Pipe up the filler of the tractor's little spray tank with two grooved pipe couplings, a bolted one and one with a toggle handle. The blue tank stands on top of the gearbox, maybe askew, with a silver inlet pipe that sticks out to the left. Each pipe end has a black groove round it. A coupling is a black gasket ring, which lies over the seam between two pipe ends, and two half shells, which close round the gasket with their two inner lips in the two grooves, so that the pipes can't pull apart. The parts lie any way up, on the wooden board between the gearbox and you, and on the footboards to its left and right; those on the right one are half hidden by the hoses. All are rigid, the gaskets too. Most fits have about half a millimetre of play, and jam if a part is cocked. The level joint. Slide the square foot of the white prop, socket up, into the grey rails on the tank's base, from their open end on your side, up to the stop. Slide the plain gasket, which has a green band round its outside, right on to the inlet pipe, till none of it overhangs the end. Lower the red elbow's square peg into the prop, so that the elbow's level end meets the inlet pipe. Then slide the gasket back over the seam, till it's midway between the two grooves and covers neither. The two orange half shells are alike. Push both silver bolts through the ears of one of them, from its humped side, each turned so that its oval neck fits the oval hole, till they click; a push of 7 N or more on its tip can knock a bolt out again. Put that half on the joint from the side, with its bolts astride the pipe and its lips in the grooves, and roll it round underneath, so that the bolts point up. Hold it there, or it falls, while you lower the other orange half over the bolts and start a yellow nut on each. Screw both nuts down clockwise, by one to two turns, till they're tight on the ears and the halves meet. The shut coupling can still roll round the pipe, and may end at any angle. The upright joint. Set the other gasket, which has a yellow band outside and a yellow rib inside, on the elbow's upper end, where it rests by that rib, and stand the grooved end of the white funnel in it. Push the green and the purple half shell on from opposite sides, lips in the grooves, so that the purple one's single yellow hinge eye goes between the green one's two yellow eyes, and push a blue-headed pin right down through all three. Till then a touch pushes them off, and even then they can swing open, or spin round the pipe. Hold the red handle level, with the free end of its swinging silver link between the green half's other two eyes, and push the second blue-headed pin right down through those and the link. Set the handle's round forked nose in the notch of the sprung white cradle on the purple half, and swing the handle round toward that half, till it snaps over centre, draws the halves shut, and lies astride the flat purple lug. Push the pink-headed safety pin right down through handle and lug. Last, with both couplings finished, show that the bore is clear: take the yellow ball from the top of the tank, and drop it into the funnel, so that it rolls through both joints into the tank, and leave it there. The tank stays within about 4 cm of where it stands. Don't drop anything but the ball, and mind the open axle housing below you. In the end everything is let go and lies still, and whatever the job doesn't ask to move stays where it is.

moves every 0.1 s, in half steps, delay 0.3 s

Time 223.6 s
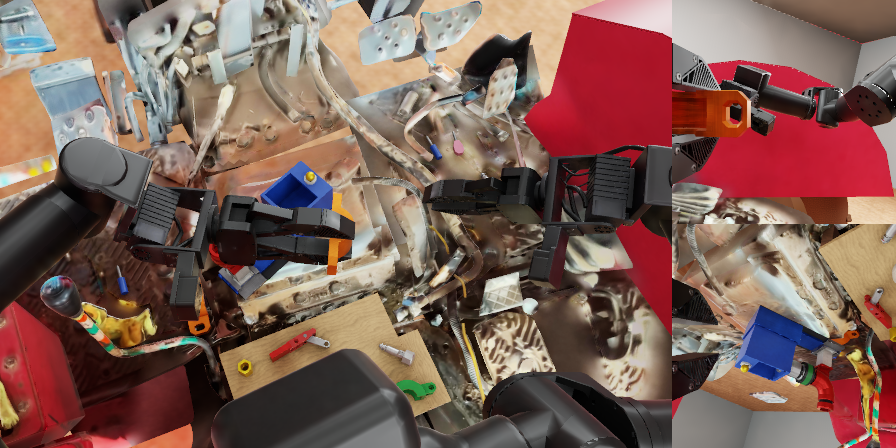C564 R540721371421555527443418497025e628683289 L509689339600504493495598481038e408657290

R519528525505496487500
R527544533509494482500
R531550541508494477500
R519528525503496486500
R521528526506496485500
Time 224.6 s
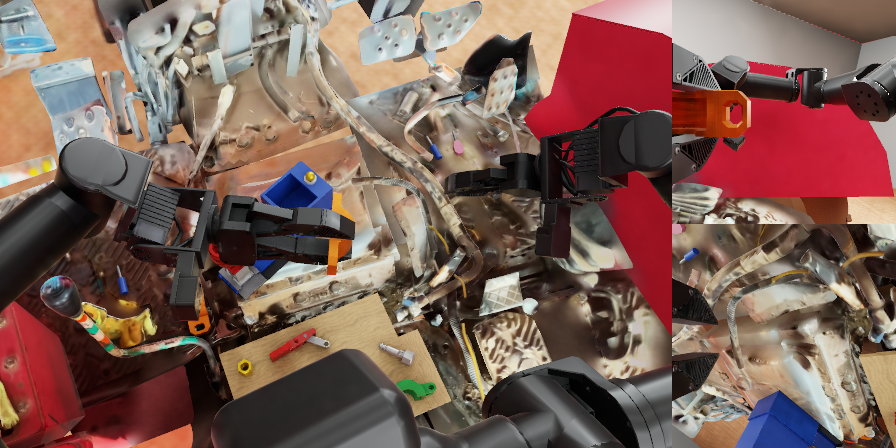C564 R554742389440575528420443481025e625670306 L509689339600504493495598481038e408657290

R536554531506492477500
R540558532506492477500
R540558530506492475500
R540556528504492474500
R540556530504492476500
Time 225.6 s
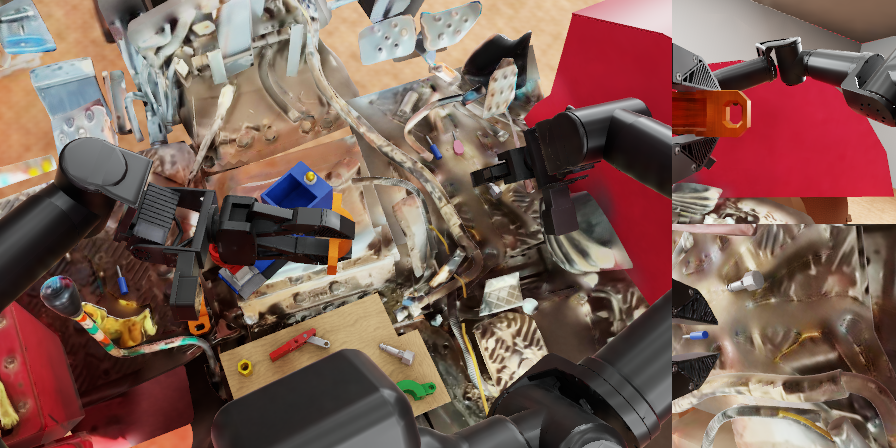C564 R573768407471590532408483464025e610657326 L509689339600504493495598481038e408657290

R518524509500496490500
R517518508500498492500
R514516512502498492500
R512516509501496494500
R511514507499496494500
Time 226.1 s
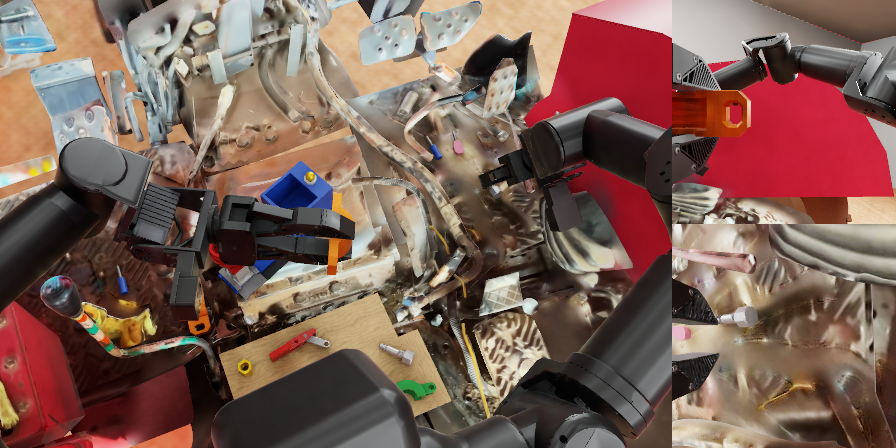C564 R579776411480592532408494460025e603658332 L509689339600504493495598481038e408657290

R511510507
R507510506501498496500
R507510506
R507510506501498496500
R507506506
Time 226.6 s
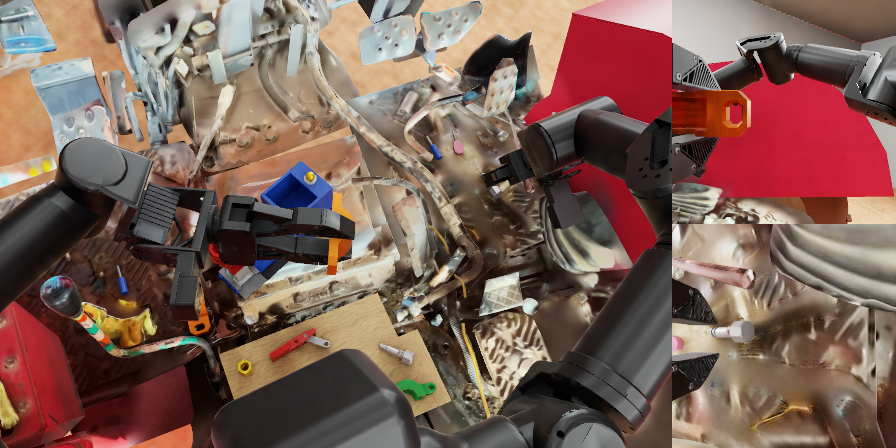C564 R581779413483593532409498458025e600659335 L509689339600504493495598481038e408657290

hold
hold
hold
hold
R497510503500502498500
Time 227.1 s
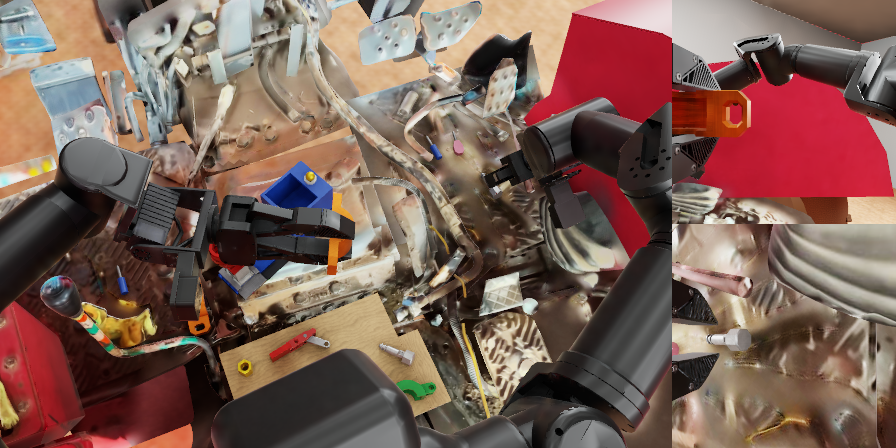C564 R583780414484593532409500458025e599661336 L509689339600504493495598481038e408657290

R494520507499504496500
R494526509
R496524507
R499522504
R497518503
R497514505
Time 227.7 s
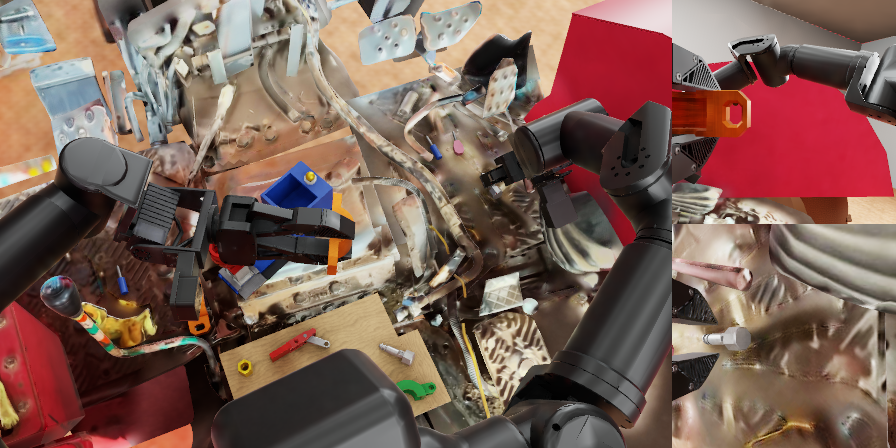C564 R582784416487594533409501459025e595663338 L509689339600504493495598481038e408657290

R497514503
R499512504
R500510502
R497508503
R498506501500500502475
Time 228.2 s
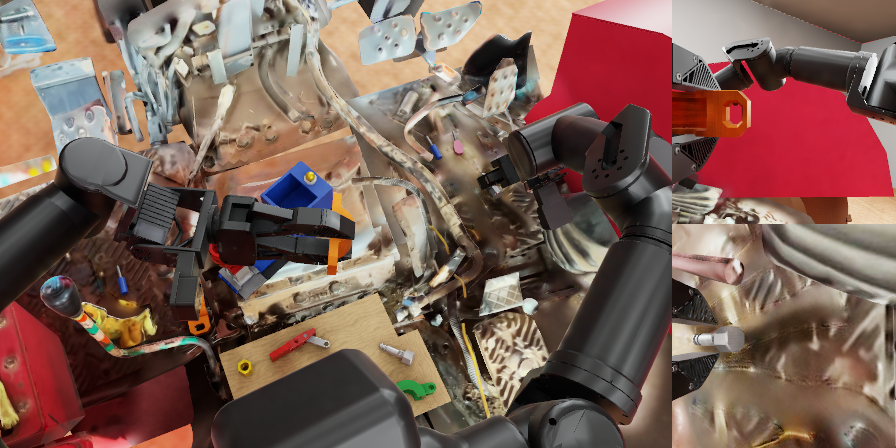C564 R581788417487594532409501459025e593666339 L509689339600504493495598481038e408657290

R498502501501500502475
R502500500502500500484
R500500498500500500489
R500500498498500500489
R500500498500500500489
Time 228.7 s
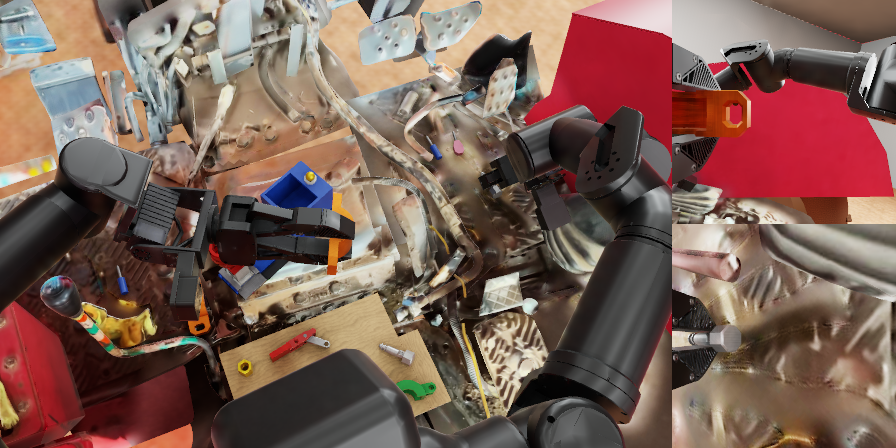C564 R581789418486593533409501459012e592667340 L509689339600504493495598481038e408657290

hold
hold
hold
hold
R500482500
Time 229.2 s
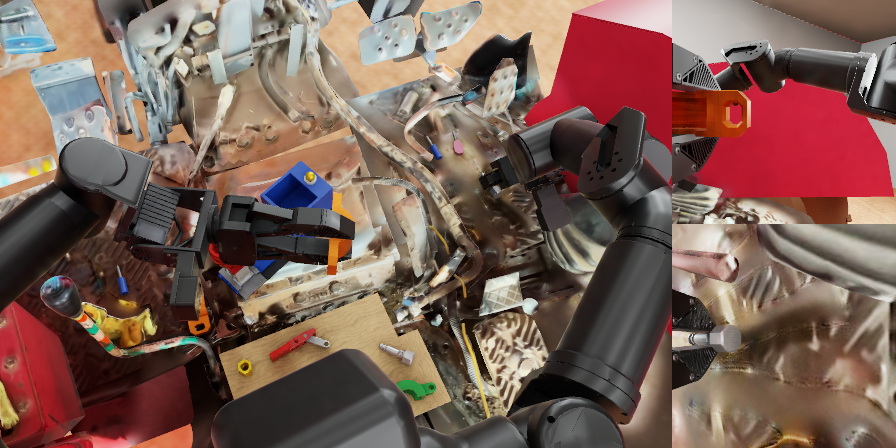C564 R581789417486593533409501459012e593666339 L509689339600504493495598481038e408657290

R500462500
R490444498505492497490
R482438489510484494490
R463444475512478495490
R451452464514474495490
R453466466511478497490
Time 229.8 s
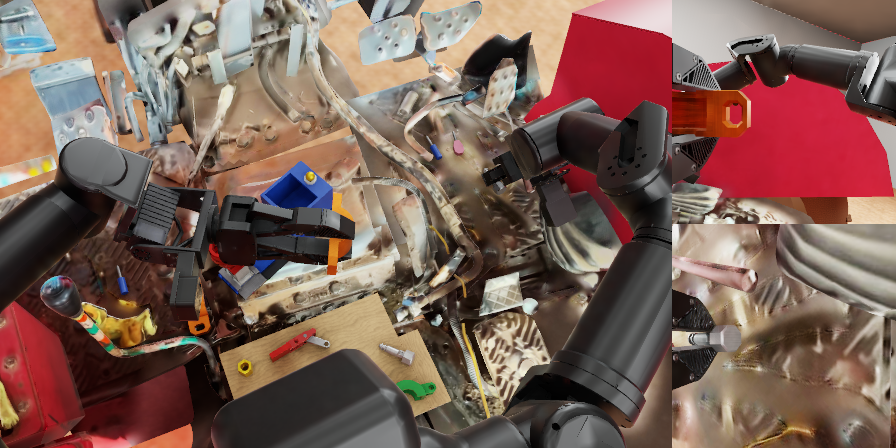C564 R580780416487593534412505453012e597661336 L509689339600504493495598481038e408657290

R453470466509482496490
R450470461510480494490
R441470453511478497490
R464480471506486499490
R464484469504486499490
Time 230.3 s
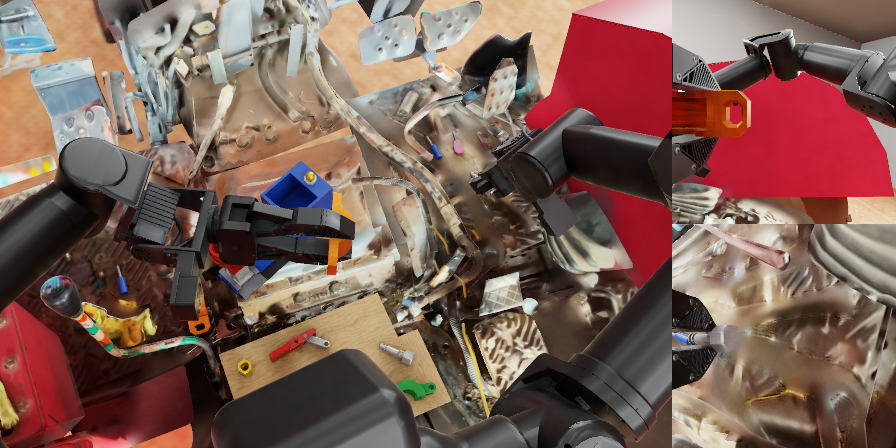C564 R570772406486590541424517438012e607655329 L509689339600504493495598481038e408657290

R456480462510482494490
R442478449510478494490
R460484468507486498490
R462486468507486498490e503490495
R457484459509480496490e503488495
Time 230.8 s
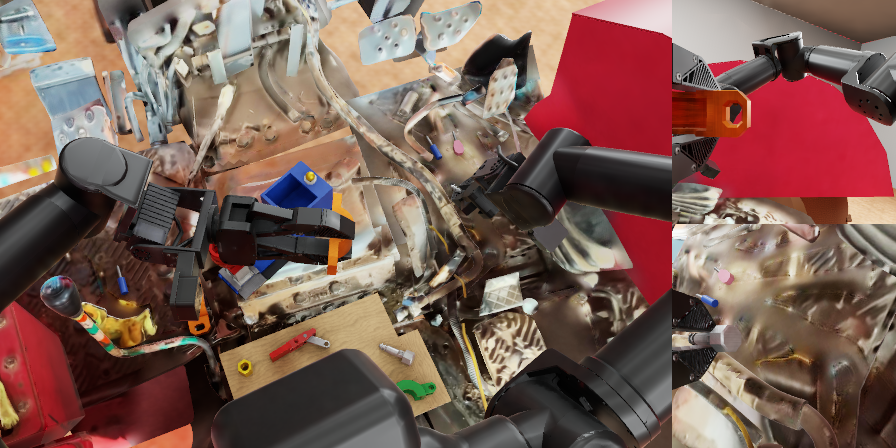C564 R559767397484588545436525428012e611653324 L509689339600504493495598481038e408657290

R445480448509476496490
R464486469505486497490
R465490467505486497490
R457486459510480494490
R449488448509476496490
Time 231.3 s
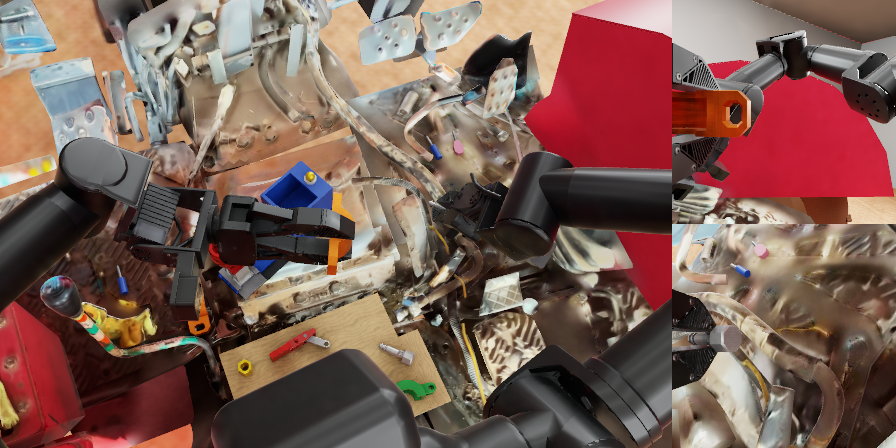C564 R549763387479585548448532421012e612651323 L509689339600504493495598481038e408657290

R451490449512474495490
R452492445512472495490
R459496449507478496490
R461498449510478494490
R454498446512470495490
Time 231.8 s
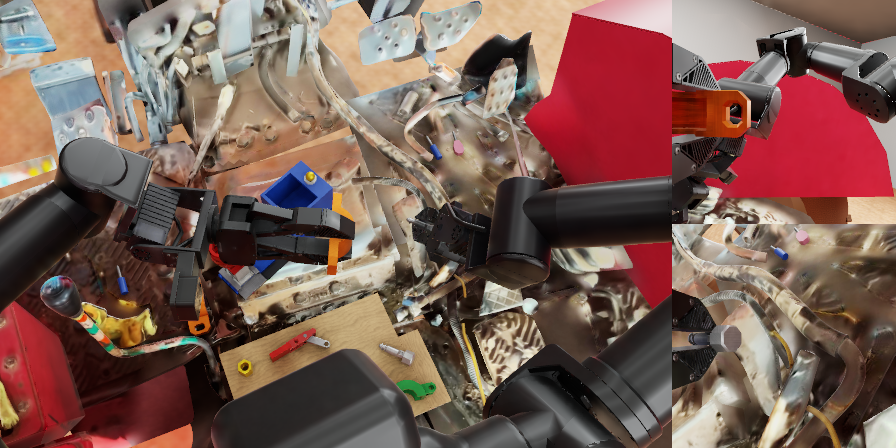C564 R538760377473581552467543416012e611650324 L509689339600504493495598481038e408657290

R464502452507476496490
R466506453509478496490
R457506446514470495490
R470508454507480496490
R472514454507480496490
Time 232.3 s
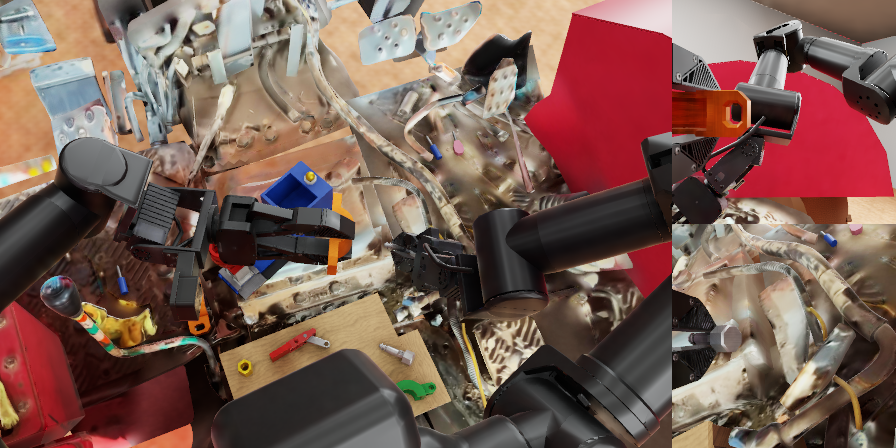C564 R529759366466577555486553417012e606648328 L509689339600504493495598481038e408657290

R464514452514472495490
R475516457507478496490
R480518462505484497490
R478516470511482498490
R480518464507482496490
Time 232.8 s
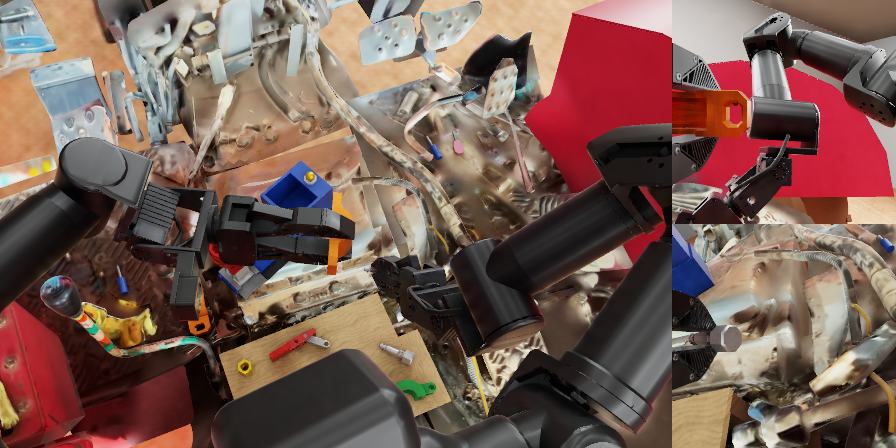C564 R520761355457573554506562421012e597649335 L509689339600504493495598481038e408657290

R487518470505486495490
R488510481502492499490
R492510484502494500490
R493508488504494499490
R493510486502494499490
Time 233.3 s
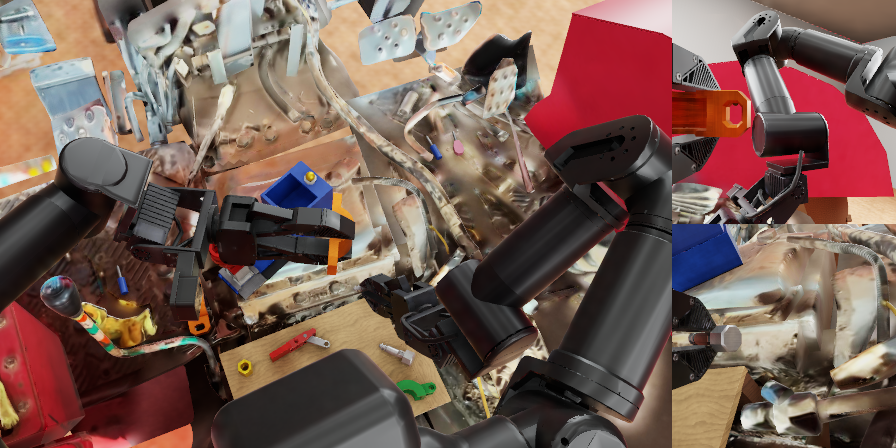C564 R516764350452570553517567428012e589652340 L509689339600504493495598481038e408657290

R493508488502494499490
R494508490504494499490
R492508492504494499490
R496508493e480502507
R497504497
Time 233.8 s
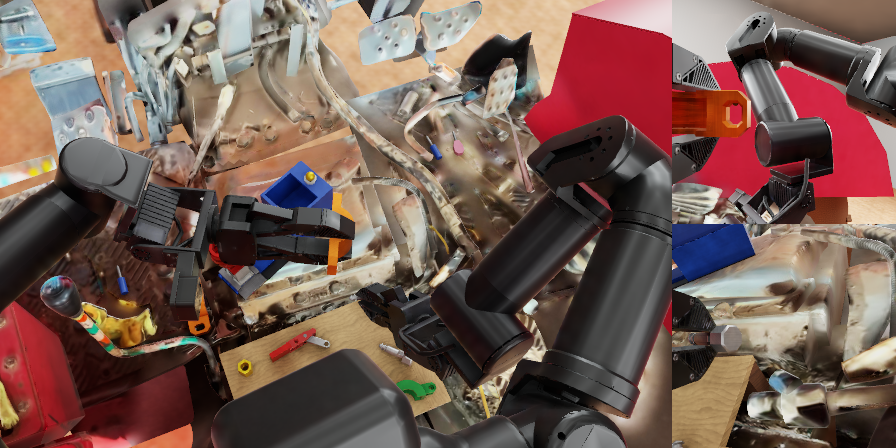C564 R514766347450568553521569431012e586655342 L509689339600504493495598481038e408657290

hold
hold
hold
R500506502
R500510502
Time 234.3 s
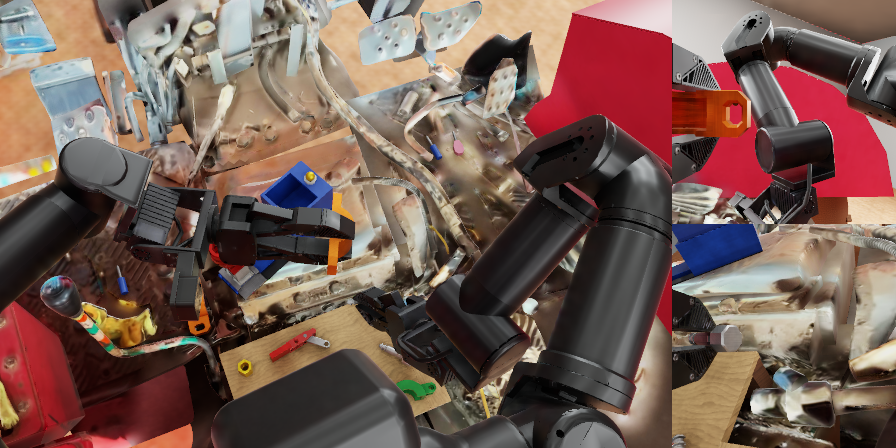C564 R514767346449568553522570432012e583656343 L509689339600504493495598481038e408657290

R500512500
R498510500
R498508500
R496504501
R498504501
R498504501
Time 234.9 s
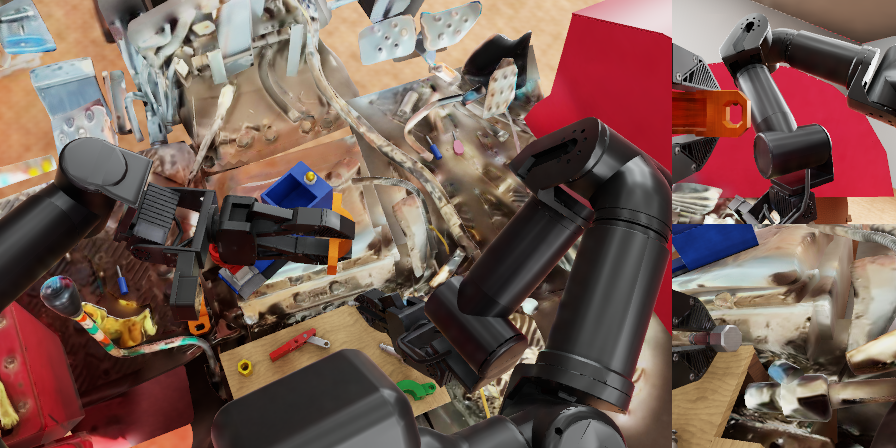C564 R514769346450568553522570432012e582657344 L509689339600504493495598481038e408657290

hold
hold
hold
hold
R498500500502500500517
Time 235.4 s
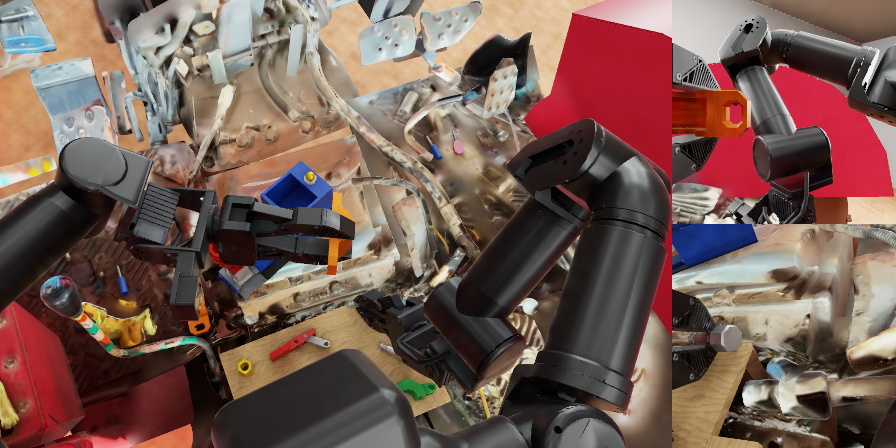C564 R514770346449568553522570432012e582658344 L509689339600504493495598481038e408657290

R500500500502500500517
R502502499500500498514
R502500500500500500506
hold
hold
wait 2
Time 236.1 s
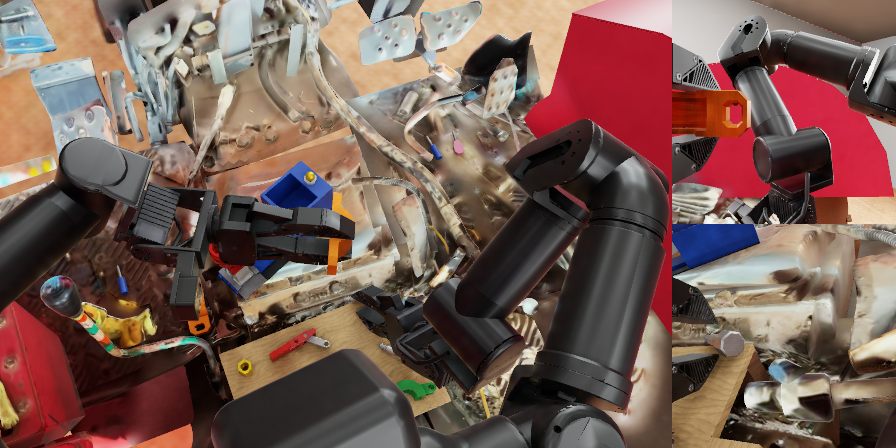C564 R514770346449567554522570433028e582658344 L509689339600504493495598481038e408657290

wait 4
R506492493
R511486488
R515478479
R520472476
R517476481489502495500
R513484489482504491500
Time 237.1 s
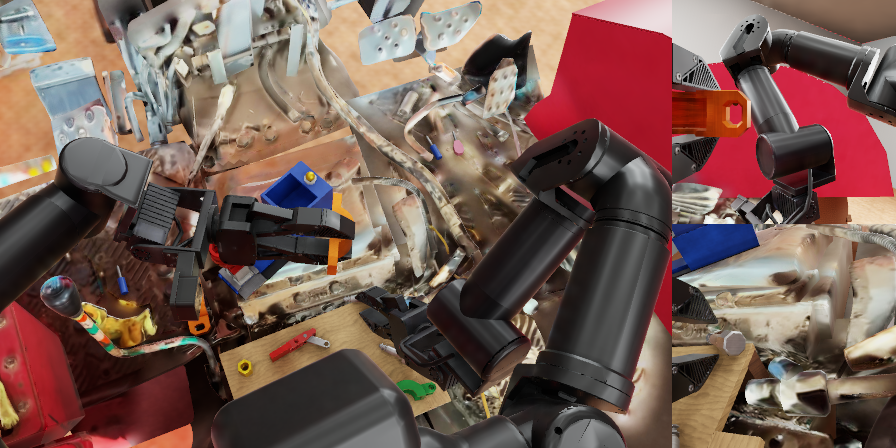C564 R516767344449567554522571433028e584656343 L509689339600504493495598481038e408657290

R503482505478504490500
R504488509470506489500
R503486521472508489507
R503486530474508488507e494440482
R503488530475508486506e483446486
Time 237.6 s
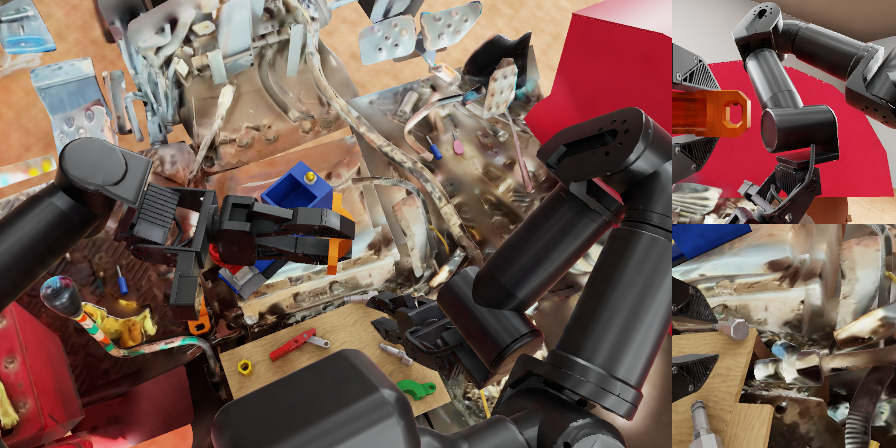C564 R520765340458581540525553419028e588646339 L509689339600504493495598481038e408657290

R505488532475508484500
R504488528475510486500
R502488527479508487500
R499492520486506490500
R500494516488506491500
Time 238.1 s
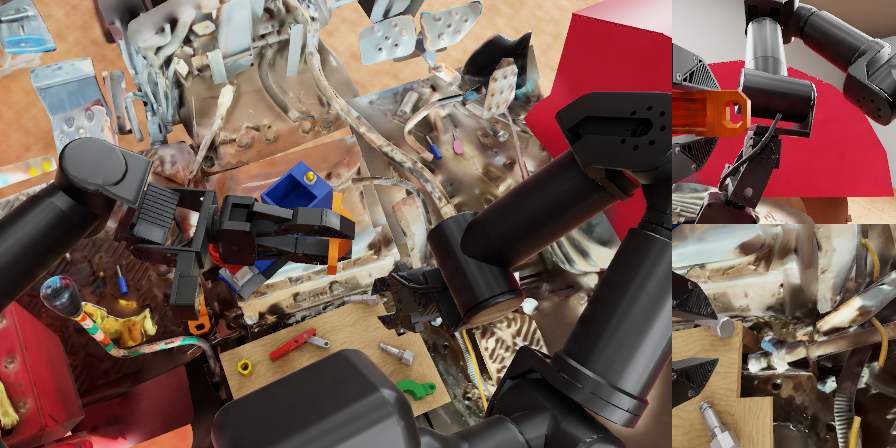C564 R523764344473594518523525406035e586634336 L509689339600504493495598481038e408657290

R505498512480506487500
R503496515482504488500
R503496515486506488500
R504498509484506488500
R501500506491502494500
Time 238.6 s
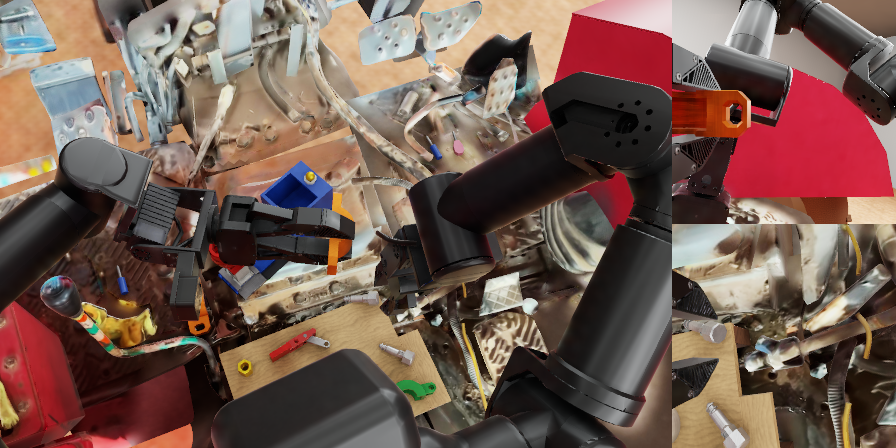C564 R524762347484599504520507402035e580630336 L509689339600504493495598481038e408657290

R499500506
hold
hold
R499502498500508498500
R497502497500516498500
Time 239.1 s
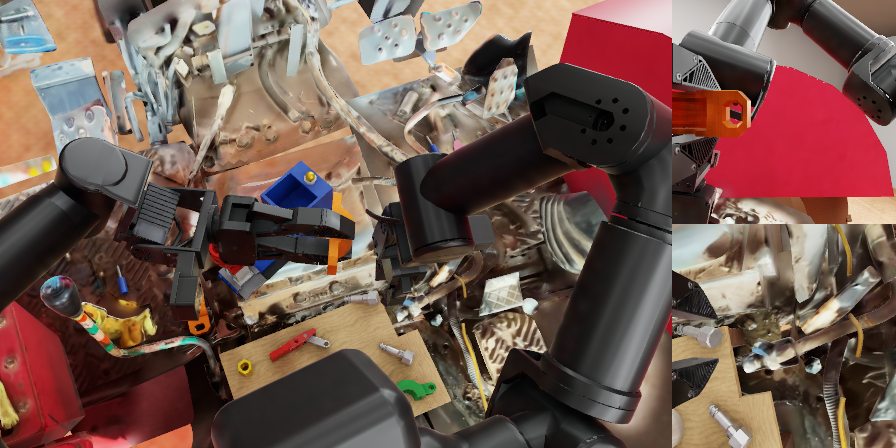C564 R524762349488599498518500402035e576629337 L509689339600504493495598481038e408657290

R492500498502520500500
R492500500502526500500
R494500499500524498500
R496500501502518499500
R496500501502508500500
hold
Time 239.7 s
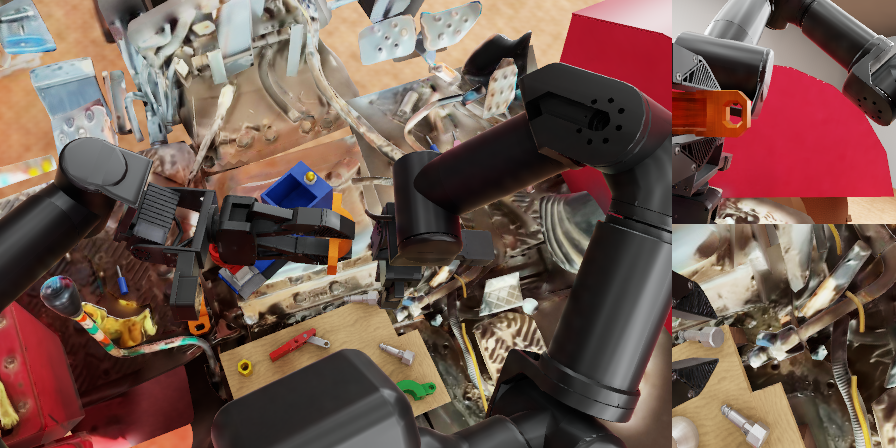C564 R523762348489599501497500400035e575630338 L509689339600504493495598481038e408657290

hold
hold
R496512499499500494500
R492522500499498487500
R494528501500498492500
R498526501
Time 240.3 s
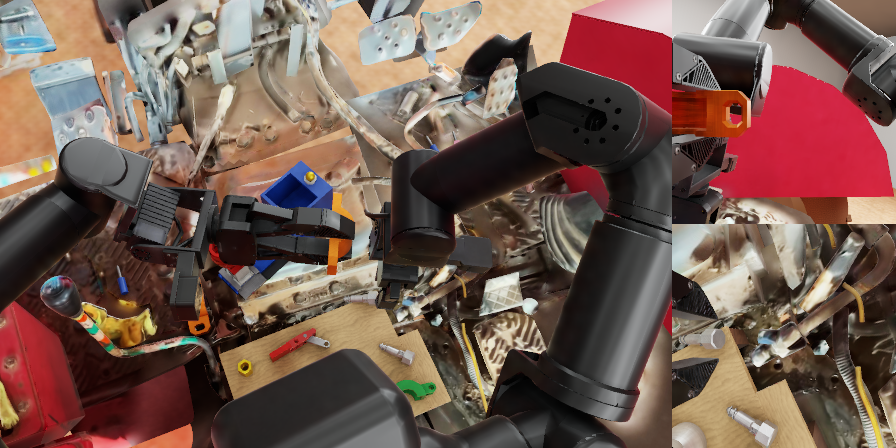C564 R523763348491600502493501400035e573631339 L509689339600504493495598481038e408657290

R502522499
R500516500
R500514500
R500514502
R501512502
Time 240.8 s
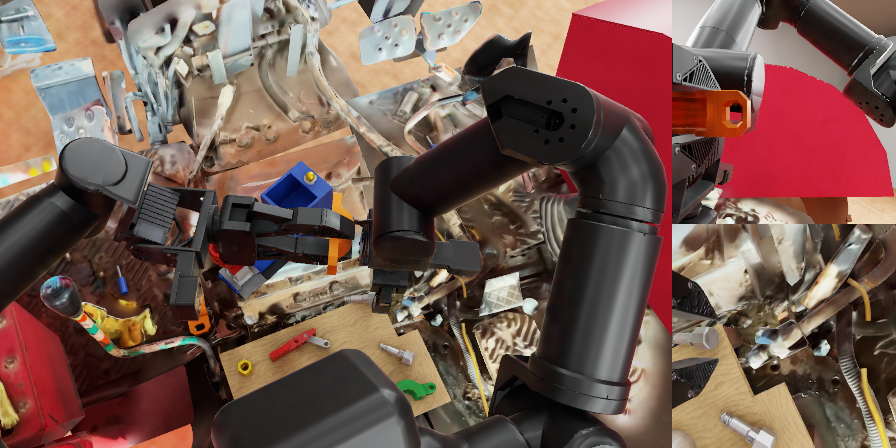C564 R522768348494600501494501400035e567634341 L509689339600504493495598481038e408657290

R501510502
R500510502
R500508500500500500465
R502504500500500500465
R501500502500500500475
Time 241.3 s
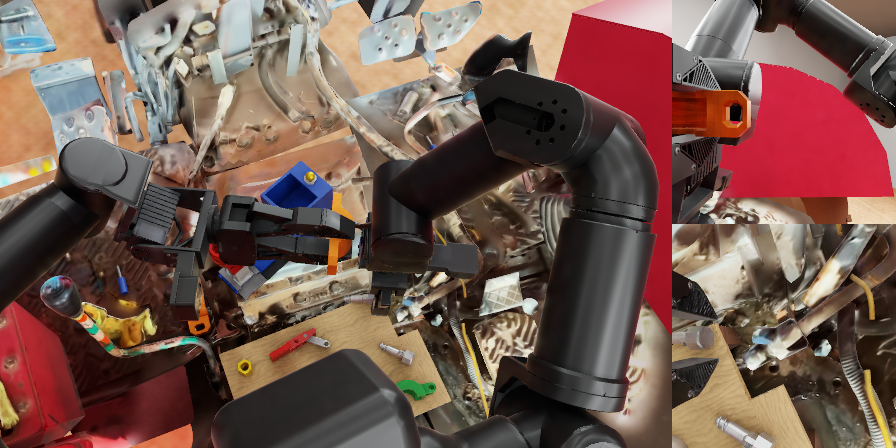C564 R521771348494600501494501400035e566635342 L509689339600504493495598481038e408657290

R502500500500500500479
R502500500500500500479
R502500500500500498479
hold
hold
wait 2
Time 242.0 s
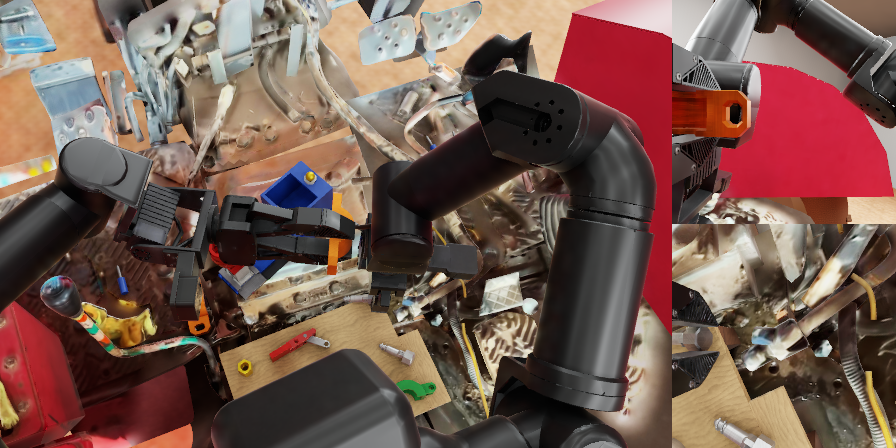C564 R521771348494600502494501400022e566635342 L509689339600504493495598481038e408657290

R500482500 L492494508492496500490
R500464500 L482490516483490502490
R501444504507496506490 L479490534476482505490
R508432510514492512490 L481488545472478506490
R515430524521488513490 L486494548472480506490
R516432535525488516490 L495500548472482506490
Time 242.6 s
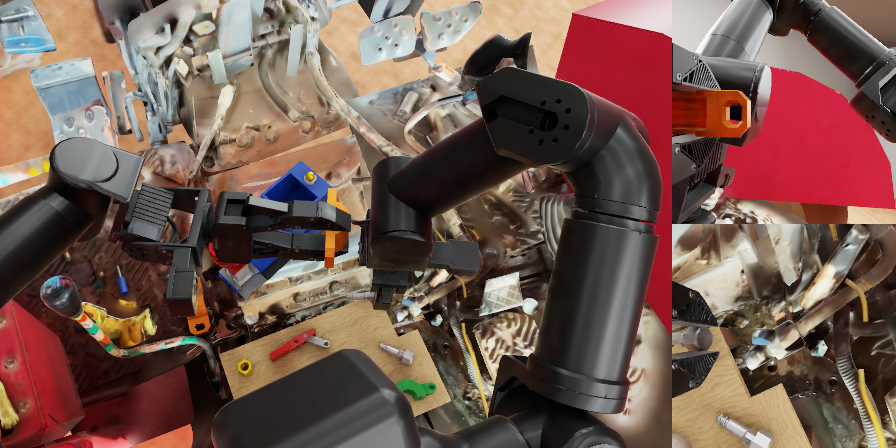C564 R522765348494600503495503400022e570632339 L507686343600503500497595470038e408654290

R511452523518492512490 L500504533481488504490
R508456527516492512490 L502506527483490504490
R509450539520490513490 L503502538477488503490
R509450537518492512490 L504504534479490503490e502496500
R509450537518492512490 L504508528481490504490e497498497
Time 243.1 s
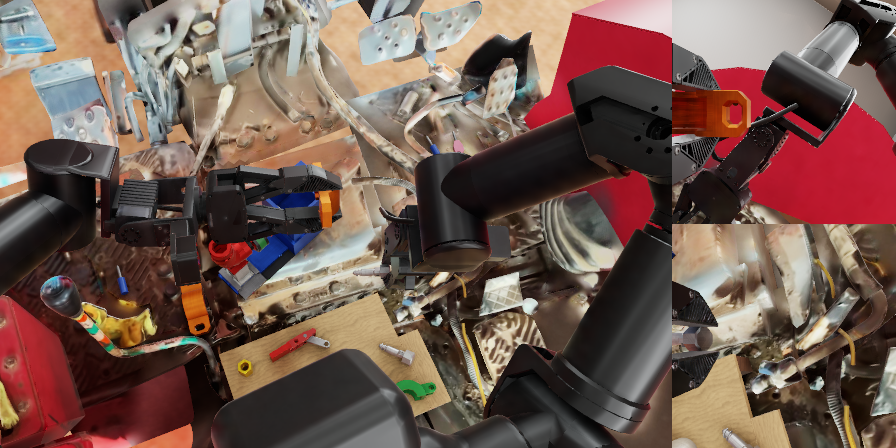C564 R526751356482596519504520402022e587626330 L506685354599506515502586449038e409648289

R512446542520492513490 L503502530478488499490
R512444542520492513490 L501504529477488501490
R515442541519494515490 L505510524479490503490
R515440541519494515490 L506510518479490503490
R515440541519492515490 L506508516477490503490e494490492
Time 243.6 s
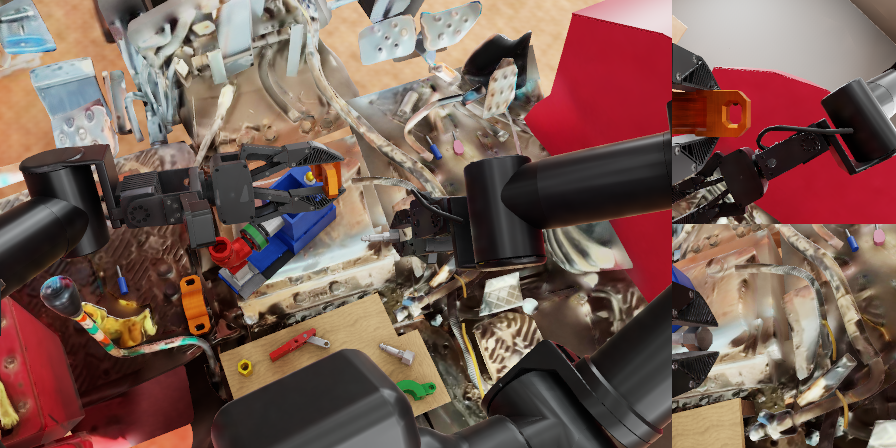C564 R530739367471589534509538408022e604627318 L506686364596511524508574433038e410646289

R518436537519492517490 L507508512477490503490e490490489
R523436534519494517490 L506502510477488501490
R526434535519496515490 L508506508479490501490
R529432532519496517490 L513506505477490503490
R531430526520494519490 L517512504475488502490
